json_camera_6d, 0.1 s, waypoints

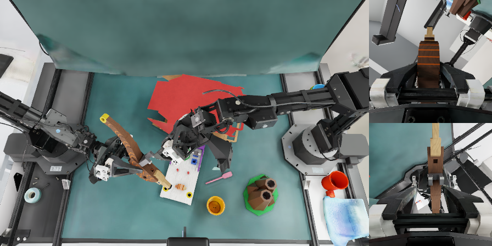R -56 66 642, -69 44 58, -30 56 -77, 47. L -124 115 686, 94 33 -11, 29 -56 77, 36. Camera 906, -1 -42 -91
{"right": {"position": [-0.056, 0.066, 0.642], "rotation": [0.665, 0.703, 0.253, -0.297, 0.559, -0.774], "gripper": 0.047}, "left": {"position": [-0.124, 0.115, 0.686], "rotation": [-0.195, 0.758, 0.623, 0.286, -0.564, 0.775], "gripper": 0.036}}

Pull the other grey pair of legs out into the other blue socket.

{"right": {"position": [-0.062, 0.070, 0.633], "rotation": [0.656, 0.711, 0.253, -0.289, 0.547, -0.786], "gripper": 0.048}, "left": {"position": [-0.124, 0.116, 0.685], "rotation": [-0.198, 0.754, 0.626, 0.285, -0.567, 0.773], "gripper": 0.000}}
